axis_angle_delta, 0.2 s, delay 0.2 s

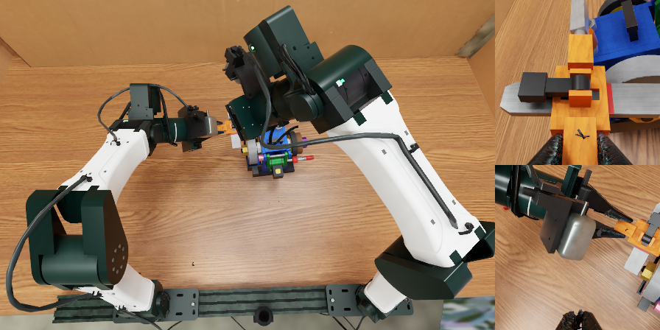R 328 48 337, 27 51 -82, 58 -76 -29, 0. L 405 99 165, 26 -86 -44, -93 -11 -35, 16. Camera 62 39 785, 37 -2 -93, -3 -100 1

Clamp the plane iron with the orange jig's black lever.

right position: 0.0 0.0 0.0
left position: 0.0 -0.9 0.0; rotation: -0.21 0.94 0.27 0.7; gripper: 0.0
